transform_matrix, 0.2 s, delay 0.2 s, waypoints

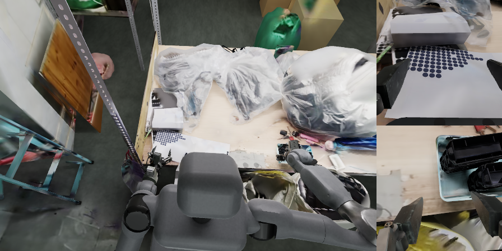R 409 -502 137, 43 -19 -88, 4 -97 23, 59. L 416 220 120, 95 -13 -28, -14 -99 -2, 88. Camera -125 46 1282, 52 3 -85, 7 -100 2
right matrix: 0.901 0.040 0.431 0.409 0.134 -0.973 -0.190 -0.502 0.412 0.229 -0.882 0.137; gripper: 0.059
left matrix: 0.274 -0.142 0.951 0.416 -0.056 -0.990 -0.132 0.220 0.960 -0.017 -0.279 0.120; gripper: 0.088

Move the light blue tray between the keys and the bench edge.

done
